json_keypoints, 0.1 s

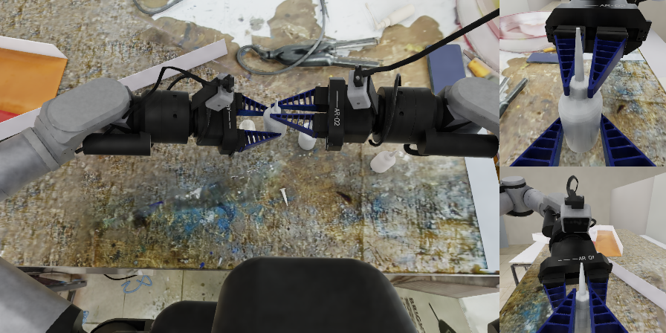R 386 -2 234, 7 100 0, 100 -7 -1, 16. L 385 -1 181, 7 -95 -29, -100 -8 2, 39. Camera 150 4 725, 27 7 -96, 2 -100 -7
{"right": {"points": [377.1, -121.7, 233.6, 368.0, -0.7, 234.4, 404.1, -3.4, 234.1]}, "left": {"points": [376.1, 113.7, 216.3, 355.3, -3.2, 181.8, 414.4, 1.7, 180.6]}}

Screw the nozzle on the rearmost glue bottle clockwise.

{"right": {"points": [371.0, -118.9, 231.8, 387.8, 0.4, 232.5, 407.3, -4.1, 232.2]}, "left": {"points": [372.0, 111.0, 216.4, 387.7, -3.4, 182.4, 407.2, 1.2, 181.9]}}
